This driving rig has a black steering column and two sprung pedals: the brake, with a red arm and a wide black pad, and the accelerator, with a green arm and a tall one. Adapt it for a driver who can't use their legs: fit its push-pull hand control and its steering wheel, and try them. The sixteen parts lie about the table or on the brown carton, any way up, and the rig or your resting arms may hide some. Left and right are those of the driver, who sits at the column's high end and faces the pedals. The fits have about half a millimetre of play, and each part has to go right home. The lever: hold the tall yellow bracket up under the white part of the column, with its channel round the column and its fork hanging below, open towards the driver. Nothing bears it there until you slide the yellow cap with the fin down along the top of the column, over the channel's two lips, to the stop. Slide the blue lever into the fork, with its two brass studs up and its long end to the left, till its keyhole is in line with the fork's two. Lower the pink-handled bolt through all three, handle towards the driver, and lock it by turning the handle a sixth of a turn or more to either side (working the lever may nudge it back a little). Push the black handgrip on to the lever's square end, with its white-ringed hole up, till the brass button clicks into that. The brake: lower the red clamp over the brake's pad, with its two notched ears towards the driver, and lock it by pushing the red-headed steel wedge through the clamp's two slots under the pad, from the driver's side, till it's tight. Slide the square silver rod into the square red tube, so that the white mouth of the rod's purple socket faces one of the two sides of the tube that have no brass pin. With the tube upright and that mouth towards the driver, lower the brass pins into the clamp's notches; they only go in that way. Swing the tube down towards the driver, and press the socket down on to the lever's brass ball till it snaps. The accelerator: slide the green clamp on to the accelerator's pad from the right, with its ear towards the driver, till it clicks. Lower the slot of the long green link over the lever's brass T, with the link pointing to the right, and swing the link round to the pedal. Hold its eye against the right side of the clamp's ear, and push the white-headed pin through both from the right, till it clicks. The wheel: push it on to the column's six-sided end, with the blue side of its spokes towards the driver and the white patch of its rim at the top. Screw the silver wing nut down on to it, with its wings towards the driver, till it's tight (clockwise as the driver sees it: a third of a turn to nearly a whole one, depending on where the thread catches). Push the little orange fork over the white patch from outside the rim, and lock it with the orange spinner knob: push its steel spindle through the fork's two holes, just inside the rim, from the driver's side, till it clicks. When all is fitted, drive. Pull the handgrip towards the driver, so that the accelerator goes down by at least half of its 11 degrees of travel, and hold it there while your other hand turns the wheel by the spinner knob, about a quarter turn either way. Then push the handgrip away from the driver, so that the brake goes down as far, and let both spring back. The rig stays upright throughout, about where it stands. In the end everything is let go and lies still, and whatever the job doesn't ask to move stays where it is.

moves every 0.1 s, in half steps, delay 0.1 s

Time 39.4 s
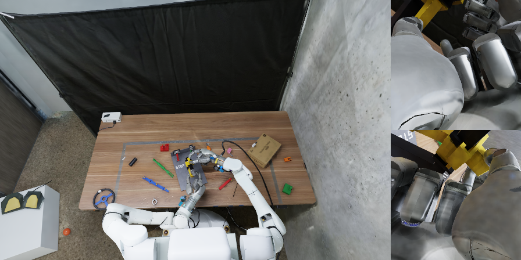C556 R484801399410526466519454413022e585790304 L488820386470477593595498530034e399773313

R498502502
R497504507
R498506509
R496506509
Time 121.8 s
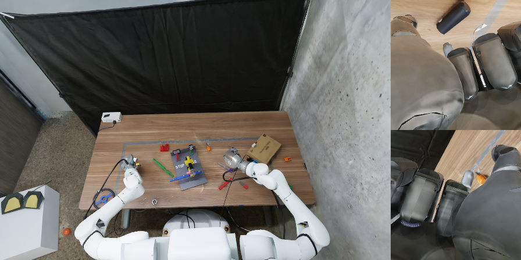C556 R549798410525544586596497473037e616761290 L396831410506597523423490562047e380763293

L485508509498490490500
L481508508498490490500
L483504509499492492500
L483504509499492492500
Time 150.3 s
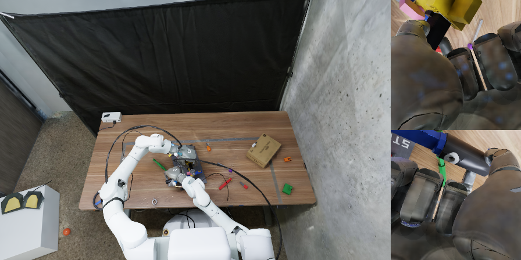C556 R450826376475597494531502405021e550801293 L485804391501600500595499531018e401752333

R514502512
R512502512
R512502512
R512504512
R512504512
R512502512
R512502512
R507502507500502500528 L498500500500500500526
R500500500500500500528 L500500500500500500526
R500500500500500500520 L500500500500500500519
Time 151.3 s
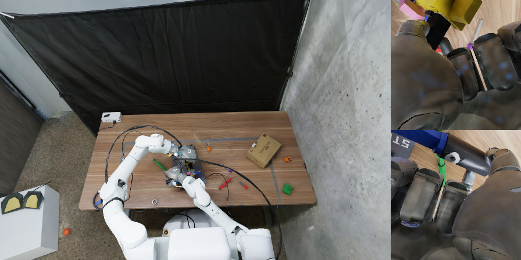C556 R451826376475597495531503405031e551801293 L485804391501600500595499531027e401751333

R493500493
R497486496 L502490500
R501474496 L502482500
R504454499 L502472502
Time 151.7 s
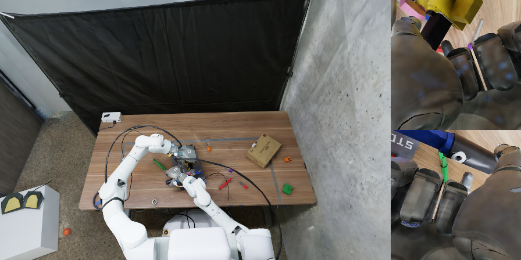C556 R452825376476597494531502405043e551801293 L485803391501600500595499531038e401751333

R509444502 L498468502
R503458506 L496474503
R499478506 L494486503
R499490504 L492494501
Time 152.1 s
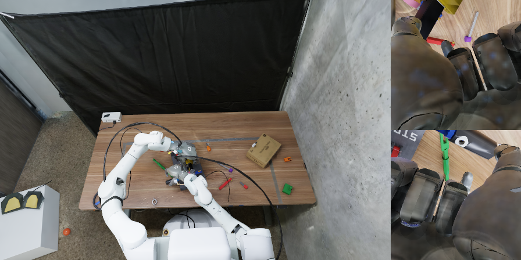C556 R453819376476597494532502405043e551801295 L486797391502600500595498530038e400748334

R499494504 L494492499
R501496504 L494488501
L496488501
L496492501
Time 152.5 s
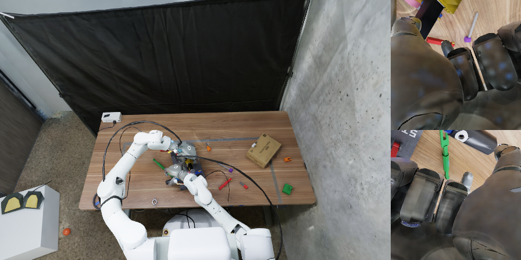C556 R452817376475597494532503405043e551800295 L485795391501600500595499531038e400747334

R502504502 L498496500
R502506502 L498496498
R502506502 L498496498
R504506501
R504506501
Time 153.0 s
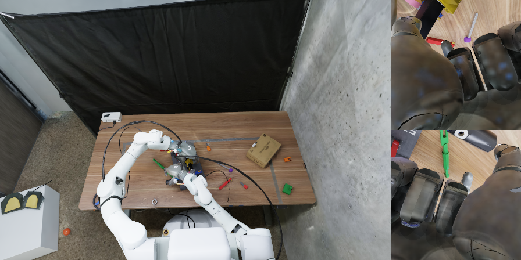C556 R452817376474597495532503405043e551801295 L485794391501600500595499531038e399747333

R504506501
R504506501
R497498474 L491488508501490496510
R490488447 L484480515501482492510
R482482424 L477478520500476490506
R476484437 L490484512501484492500
R481474440 L490484510501484492500
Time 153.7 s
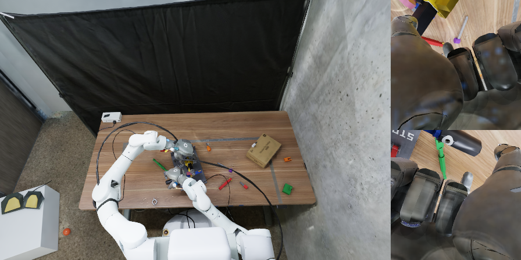C556 R452814369476597495530503405043e550801291 L482791394505600501591495542047e395747329

R491462439 L486480515500478488500
R485452430498494502500 L481476518500474488500
R502444457498494500500e496498511 L482480515500476488500
R518436487498494500500 L484480515500476488500
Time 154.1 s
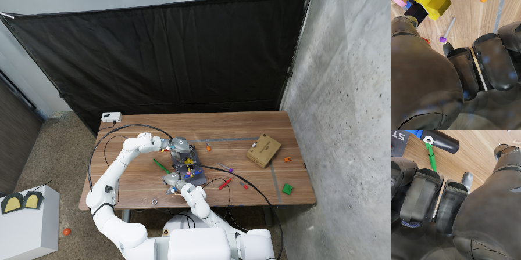C556 R452808359476597494531502405043e549802288 L479787397512599502583489555047e390748324

R530426511500494500500 L483480517500476488500
R520450509 L490486510499484492500
R520450511 L490490510499484492500
R525444506498496498500 L488492514500480490500
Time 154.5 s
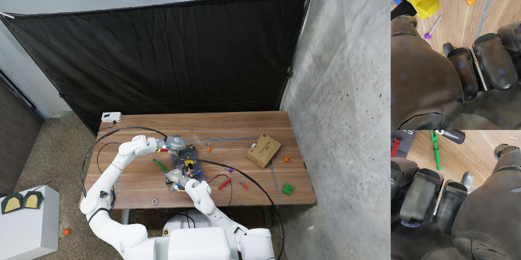C556 R457797359476597492533500405043e551799298 L477784400518598504574484566047e385748318

R535428516501494496500e637348749 L483490517500478490500
R532446519505494493500e594366680 L487496508501486494500
R541444525507496493500 L490494510501484492500
R542442519503496495500 L486494515500478490500
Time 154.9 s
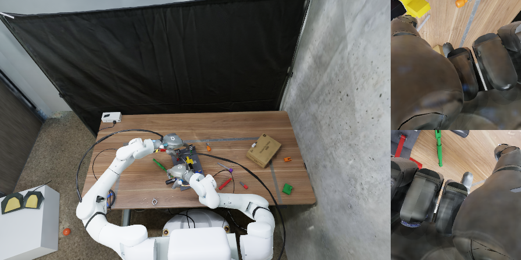C556 R462788361477597489534498406043e569782327 L474783403523597507564480574047e382749313

R542438517502496498500e547428546 L483494517500476490500
R529456513e537440536 L489496508499486492500
R531456515502496500500 L491498508499486492500
R541456511 L486496515500480490500
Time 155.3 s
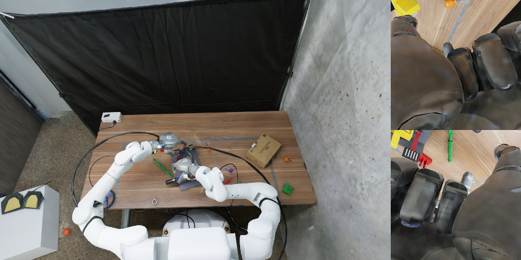C556 R470778364479597489536498407043e577769336 L471782406527596510552477582047e380749308

R551444523500498500500e552450507 L483496517500476490500
R535462514e545450510 L490500510499484492500
R543468523 L492504510501484492500
R554476519498496500500 L486508515500480490500
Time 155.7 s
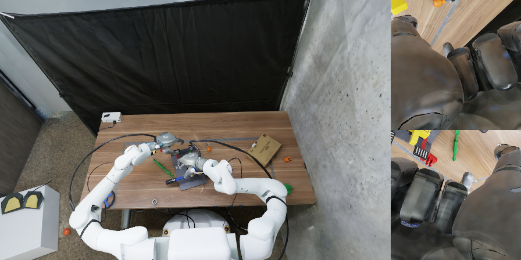C556 R478770368479597488537496407043e586762336 L469781409531594514539474588047e378749304

R566476527 L482514515500476490500
R544484520e553470478 L489510508499484494500
R544496518e559464469 L491512508499486492500
R559502520498498500500 L486510515500480490500e503524481
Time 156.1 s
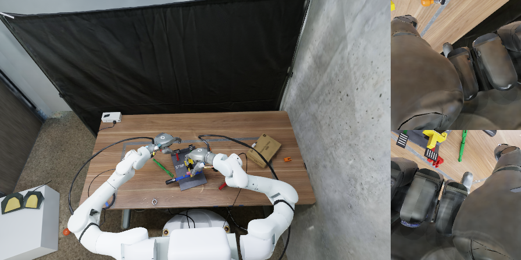C556 R488766372478597486539496408043e596759331 L466783412535592518526472592047e377751300

R572502527 L483516517500476490500e504528479
R551504521e545486455 L493512507501484492500
R548506520498502502500e544480453 L491512508501484492500
R558506518497500505500 L486512515500480490500
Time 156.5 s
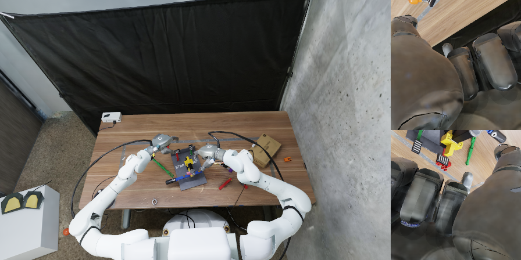C556 R499766376477596486539496408043e606755322 L463785414537590523512471595047e377754297

R572506527497502505500 L485516517500478488500
R550508517 L494512509499486492500
R546520516498502502500 L492512510499484492500
R551532513499500504500 L489510516500480490500
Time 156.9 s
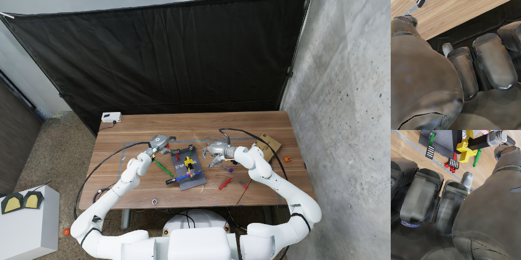C556 R510766381475596486539496408043e612754312 L460788417539588528498471596047e378757295

R565540521497504505500 L485516517500476490500
R543532510496502503500 L492510510501484494500
R536538508497502505500 L494510509501486492500
R538548509 L490512514500480490500
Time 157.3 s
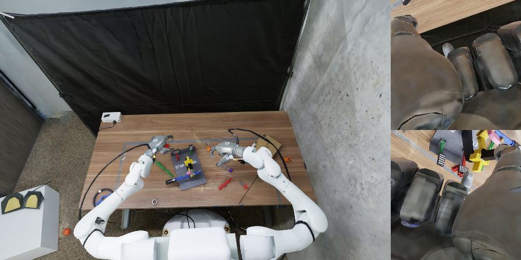C556 R520771384473595487537498407043e616754303 L457790420540585533484471594047e380762295

R549562513497502505500 L487518517500476488500
R534546506 L496512509501486492500
R531548504497502505500 L493516507499486492500
R534554508499502506500 L486516515501480492500
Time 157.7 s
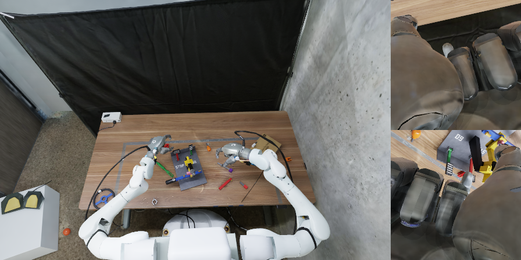C556 R528780387471595487536499407043e617757296 L455792423540583539470472591047e383767295

R543568510499502506500 L487520517500476490500
R527548503 L496518509499484492500
R525550504497502505500 L494522509499484492500
R526556507499502506500 L484528515500480490500
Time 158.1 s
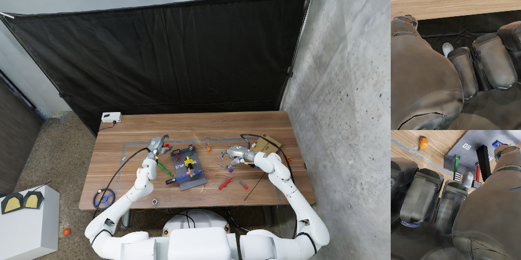C556 R535789390468594489535501406043e616761292 L452795426539581544457474586047e388772296

R534572508499502506500 L485540517500476488500
R520552500 L490532510499484492500
R520552500499502504500 L492532510499484492500
R523558506 L482534515498480490500
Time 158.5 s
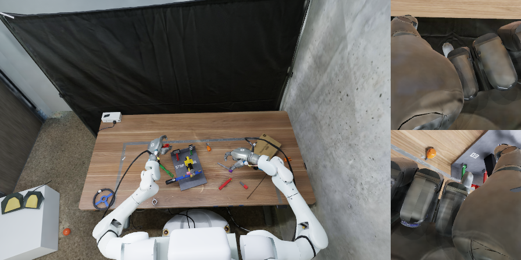C556 R541799392466593491534503406043e615764289 L450800429539578549444477580047e393779296

R530574507499502506500 L483544517498476488500
R517552503 L490532510499484492500
R486548501 L490534512499484492500
R458552506 L483538517501478492500
